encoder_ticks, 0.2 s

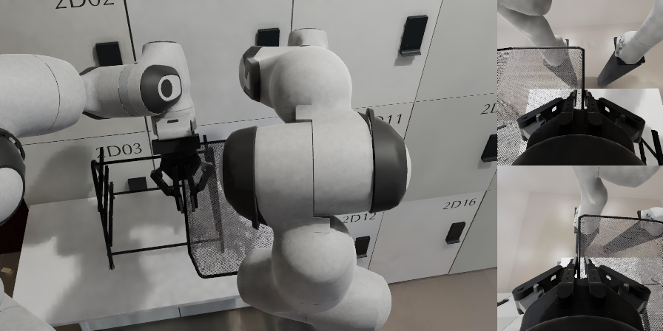R joints -26 -24 13 -141 1 89 118, 275 -317 291, -48 7 -87, 1 100 8, 15. L joints -42 -7 5 -126 -18 98 104, 285 -60 287, -46 -3 -89, 0 100 -4, 17. Camera -447 -60 1063, 72 -13 -68, -18 -98 0
1755,1780,2191,444,2065,3059,3394,15,1571,1973,2104,614,1847,3161,3233,17

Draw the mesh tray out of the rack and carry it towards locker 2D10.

1724,1838,2166,484,2000,3080,3354,0,1554,2053,2084,699,1805,3154,3200,0
